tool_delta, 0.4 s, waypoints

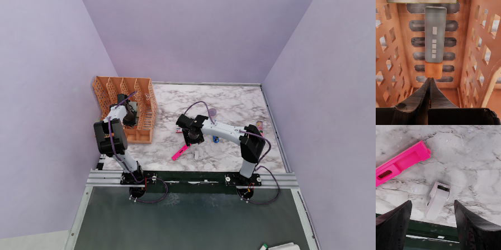R 50 852 368, -5 97 22, 96 -2 29, 53. L -346 893 511, -3 95 30, 100 4 -3, 0. Camera 939, 2 86 50, 100 -2 0

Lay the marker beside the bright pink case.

R550486497517509454505 L513498489501506499500
